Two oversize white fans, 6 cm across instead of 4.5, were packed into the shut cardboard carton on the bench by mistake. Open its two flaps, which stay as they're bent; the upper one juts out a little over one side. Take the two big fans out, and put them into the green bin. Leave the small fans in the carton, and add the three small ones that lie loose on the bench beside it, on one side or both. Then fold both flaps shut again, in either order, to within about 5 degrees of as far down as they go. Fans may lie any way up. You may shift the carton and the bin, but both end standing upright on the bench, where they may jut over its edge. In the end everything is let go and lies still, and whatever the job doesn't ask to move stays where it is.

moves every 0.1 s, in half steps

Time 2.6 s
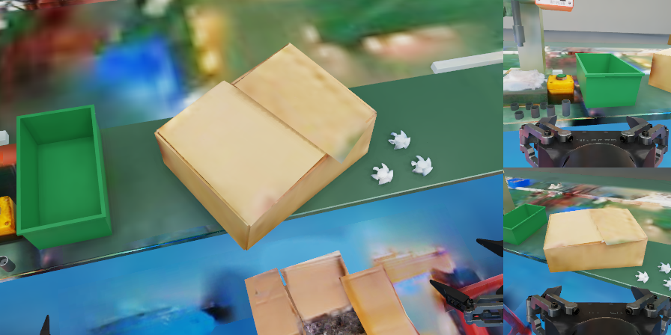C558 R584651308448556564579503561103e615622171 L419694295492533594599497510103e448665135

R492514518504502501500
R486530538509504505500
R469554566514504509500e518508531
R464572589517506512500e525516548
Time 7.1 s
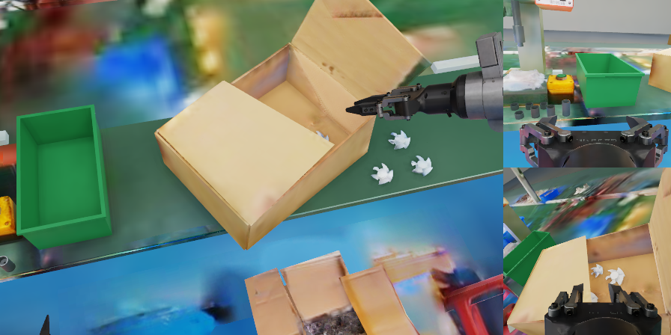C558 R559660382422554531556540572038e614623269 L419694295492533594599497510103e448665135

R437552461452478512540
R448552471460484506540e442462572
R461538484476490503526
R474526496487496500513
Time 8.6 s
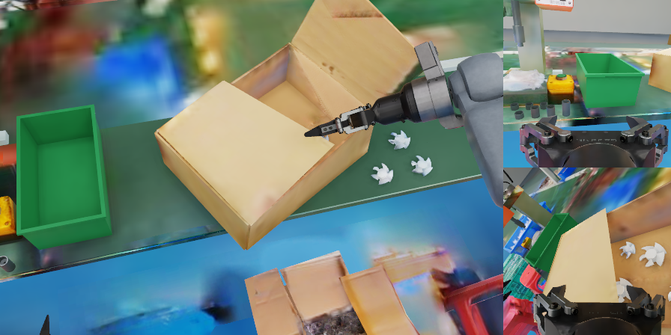C558 R539674376415553503543565563091e602616285 L419694295492533594599497510103e448665135

R430544495
R442530490
R458516487
R480486492
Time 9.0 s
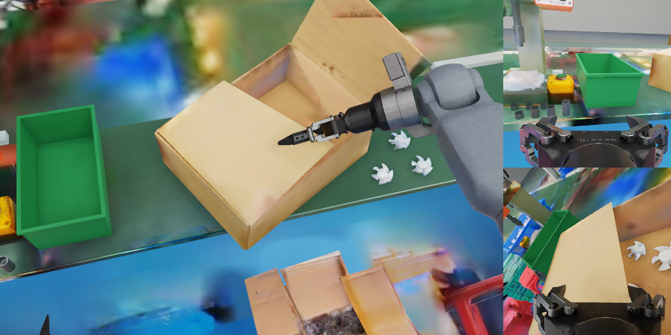C558 R530679375415553502543565563091e601618286 L419694295492533594599497510103e448665135

R491460495
R498438493504498499500
R496432486507496498500
R488412473511496497500
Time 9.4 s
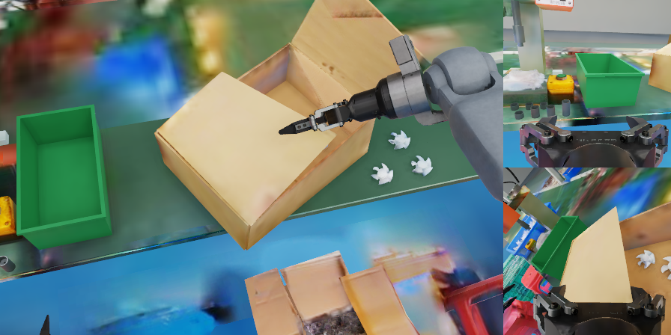C558 R529666373416554504543563565092e606605283 L419694295492533594599497510103e448665135

R480398462516494497500
R469396446518492495500
R459402437518492495500
R450410426518492495500
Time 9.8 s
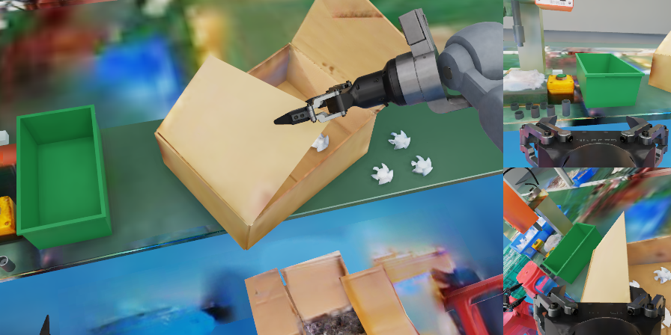C558 R524646364418556509543552574092e615591274 L419694295492533594599497510103e448665135

R445418422518492495500
R437432413516490495500
R432438409516490495500
R427454404518490495500
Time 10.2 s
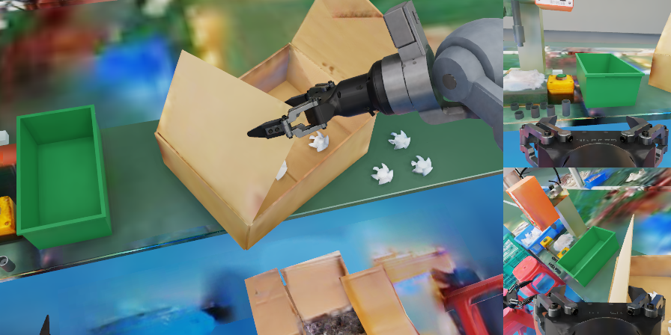C558 R512633349419558513542541581092e620582264 L419694295492533594599497510103e448665135

R426464401519490493500
R428480402514492494500e513488471
R429488404514492494500
R447498427512492495500
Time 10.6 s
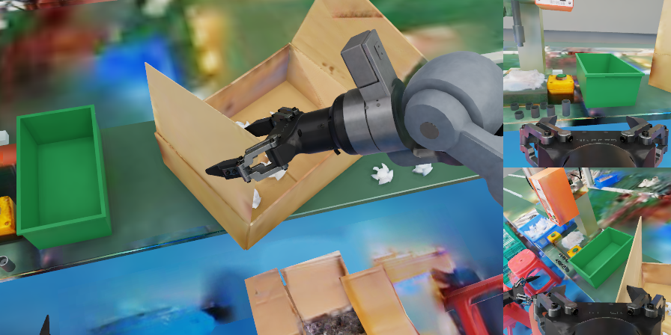C558 R499629332422560516540529587092e623580258 L419694295492533594599497510103e448665135

R460500446507492498500
R501496484504498499500
R532492506503500499500
R566508531500506492500e506476473
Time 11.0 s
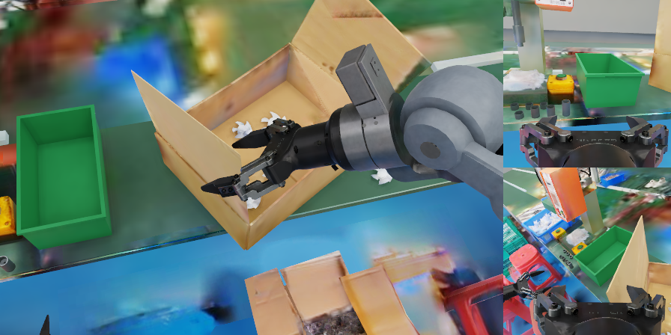C558 R501629329423561516540527588092e624581256 L419694295492533594599497510103e448665135

R585528543500508485500
R593548557502512480500
R596564562501516477500
R590574566500518475493
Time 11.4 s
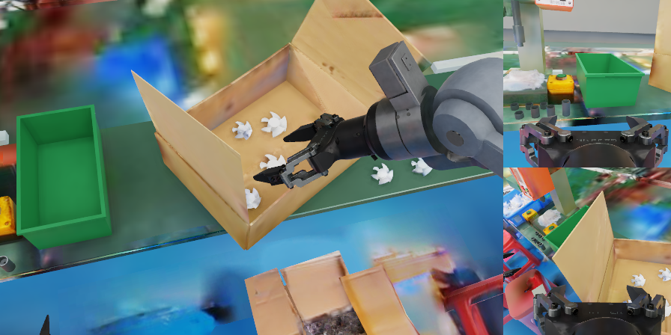C558 R520640340434572523551519584091e624575253 L419694295492533594599497510103e448665135

R584578573500520473493e474454523
R577584576499522470492e461444538
R576586578499522470495
R564576570500520475500
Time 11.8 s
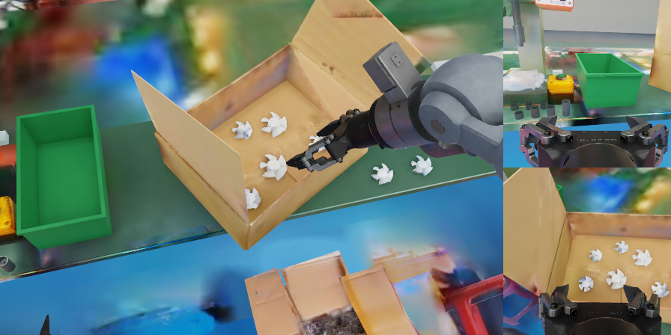C558 R534654354452582531564509576083e618567259 L419694295492533594599497510103e448665135

R556568562499518477500
R538548546499512483500e451460541
R525532533499508489500e454458532
R518516516500504494500
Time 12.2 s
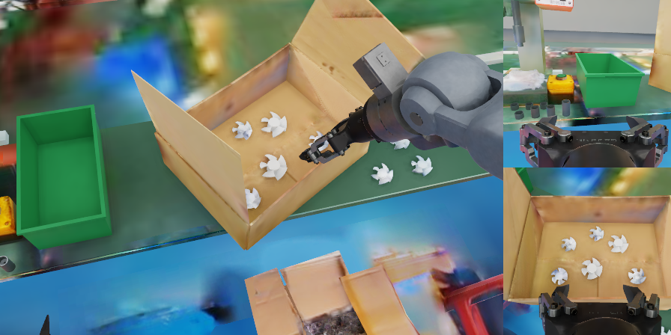C558 R542664364465587534572501570082e609560268 L419694295492533594599497510103e448665135

R507506504
hold
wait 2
R486514510501506498500
R475528519501514498500
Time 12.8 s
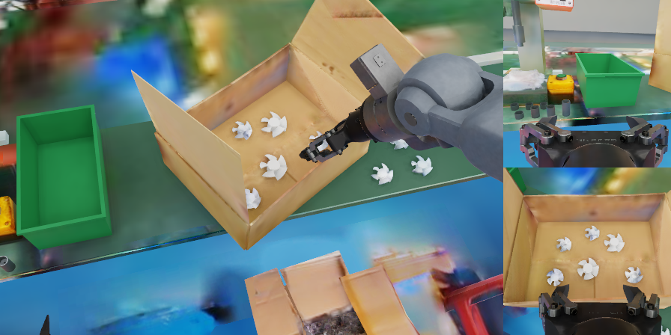C558 R542667366468587536575500566082e606560271 L419694295492533594599497510103e448665135

R453552529499524497500
R442572536497532495500e410492581
R444586531495534494500e403502583
R461590525495534494500
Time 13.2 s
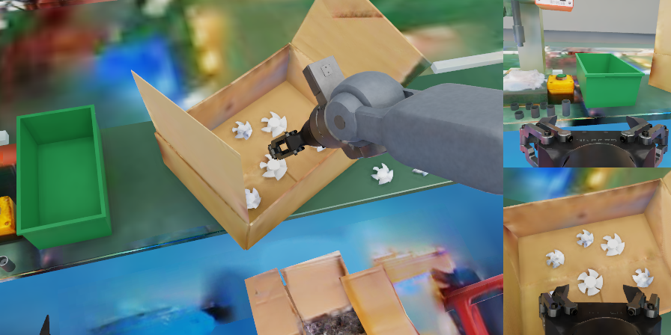C558 R532681373480589541589499546082e592561284 L419694295492533594599497510103e448665135

R476592516494530498500
R482588511496524501500
R491566508497514501500
R494546506497506501500
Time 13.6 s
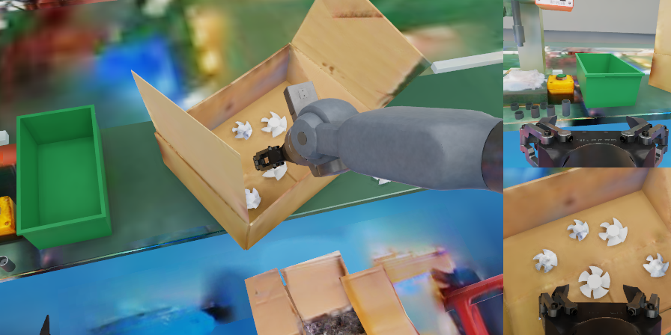C558 R529696374486590541594500533082e583568293 L419694295492533594599497510103e448665135

R496518507
R495506503
R495498503e506506500
R496500501e506506500
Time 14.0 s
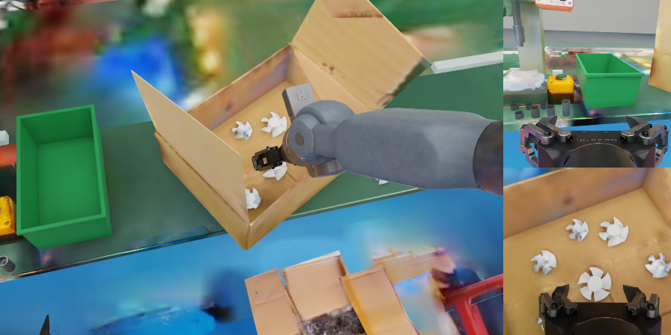C558 R528698375486590541595500532082e583570294 L419694295492533594599497510103e448665135

hold
hold
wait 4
R498524506
R496548513
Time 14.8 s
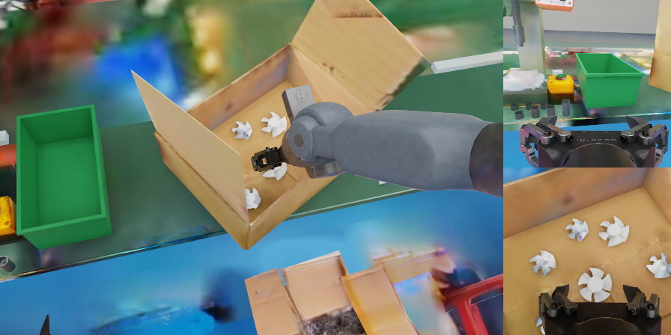C558 R528699376485590542595501532082e583571295 L419694295492533594599497510103e448665135

R496558513
R496548513
R497526510502500501460e498526508
R497508503500500500460e506514502
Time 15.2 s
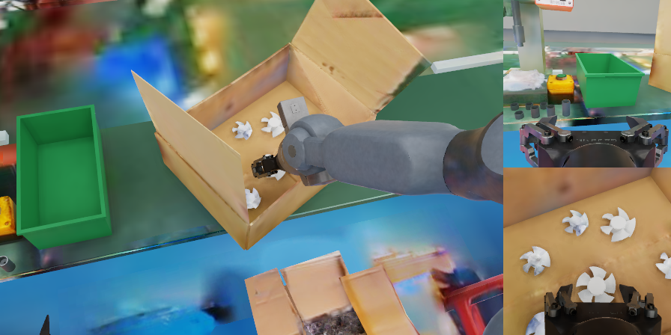C558 R528709378486590542595500532063e580578298 L419694295492533594599497510103e448665135

R497498501500500500460
R499502497500500500460
R499502497500500500460
R499502497500500500460
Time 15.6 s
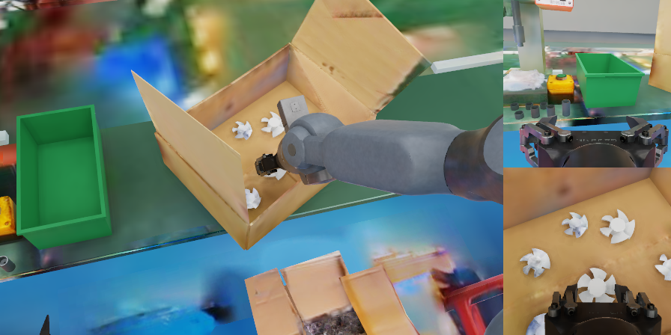C558 R528708378486590542595500532055e580578298 L419694295492533594599497510103e448665135

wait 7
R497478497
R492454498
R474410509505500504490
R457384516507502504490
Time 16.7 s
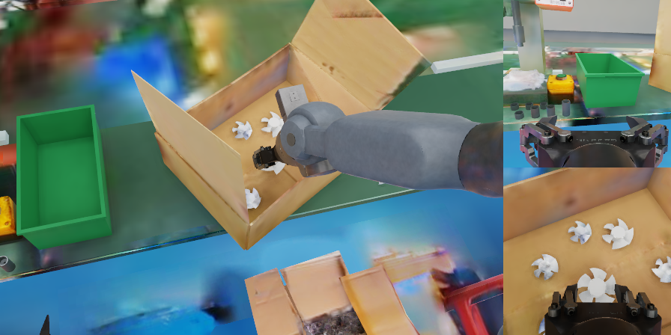C558 R525698378485589542595501531052e582573296 L419694295492533594599497510103e448665135

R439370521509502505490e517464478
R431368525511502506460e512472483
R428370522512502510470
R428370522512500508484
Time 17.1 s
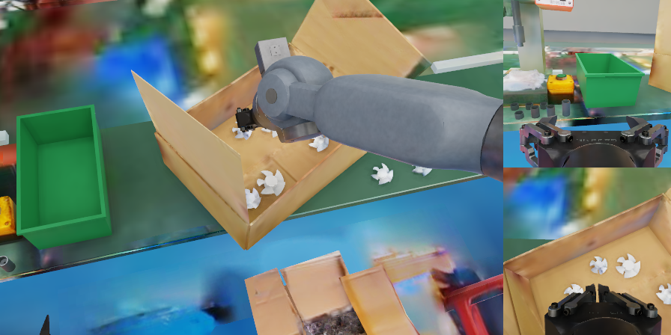C558 R514676381483586548596503529005e583567293 L419694295492533594599497510103e448665135

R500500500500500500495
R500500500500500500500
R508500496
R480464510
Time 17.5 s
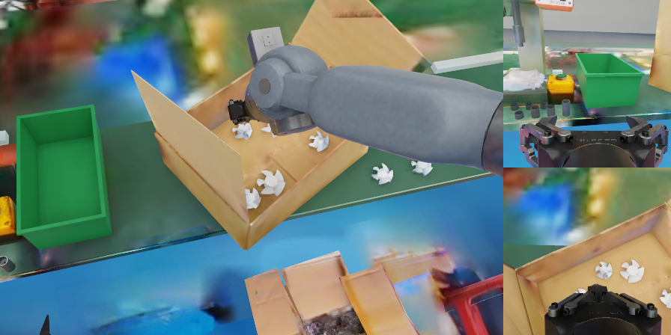C558 R510670381482586549595503530000e583565292 L419694295492533594599497510103e448665135

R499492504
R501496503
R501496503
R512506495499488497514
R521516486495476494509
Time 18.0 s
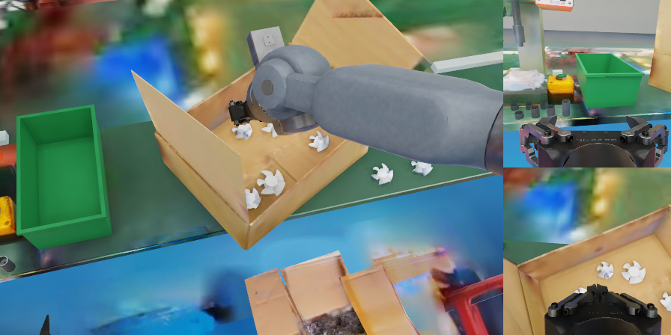C558 R510670381480586548594503534001e583564292 L419694295492533594599497510103e448665135

R544536472489460488530
R554544462486446485524
R566550462481444481540
R563554459477444478540e470484509
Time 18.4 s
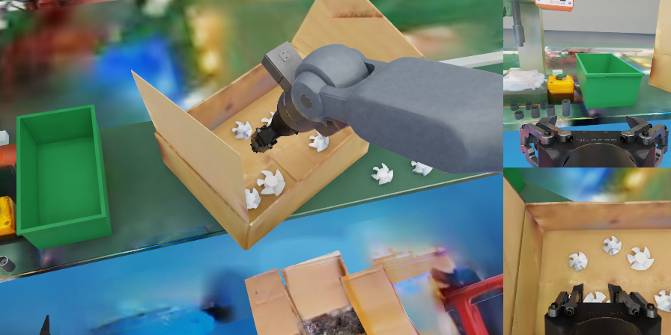C558 R520681371475593526571499570046e586566291 L419694295492533594599497510103e448665135

R553552471480454477538e443478520
R546544481484462478522
R528540492490478486509
R520542498494490492500e455500517
